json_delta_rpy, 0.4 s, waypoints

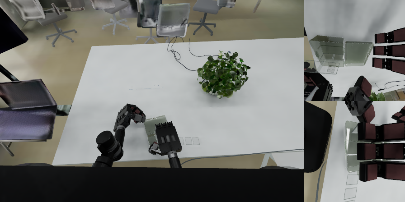R 410 -10 102, 35 85 -39, 78 -49 -38, 0, tips -16 95 158, -23 82 114, -25 101 90, -23 122 68. L 541 78 141, 61 -78 12, -45 -22 86, 59, tips -23 -99 157, -25 -154 167, -28 -180 146, -27 -199 118. Base. Camera 110 -2 948, 57 3 -82, 2 -100 -2

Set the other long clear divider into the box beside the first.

{"right": {"position": {"x": 0.3, "y": -0.1, "z": -8.4}, "thumb": {"thumb_x": 0.0, "thumb_y": 0.0, "thumb_z": 0.1}, "index": {"index_x": 0.3, "index_y": 0.2, "index_z": 0.1}, "middle": {"middle_x": 0.4, "middle_y": -0.1, "middle_z": -0.1}, "ring": {"ring_x": 0.8, "ring_y": -0.1, "ring_z": -0.2}}, "left": {"position": {"x": 0.2, "y": 0.6, "z": 0.2}, "rotation": {"roll": -0.3, "pitch": 0.0, "yaw": 0.1}, "thumb": {"thumb_x": 0.5, "thumb_y": -0.3, "thumb_z": -0.4}, "index": {"index_x": -0.6, "index_y": 0.7, "index_z": -0.5}, "middle": {"middle_x": 0.1, "middle_y": -0.1, "middle_z": 0.1}, "ring": {"ring_x": 0.1, "ring_y": -0.1, "ring_z": 0.1}}, "base": {"forward": -0.1, "left": 0.0, "turn_left": 0.0}}
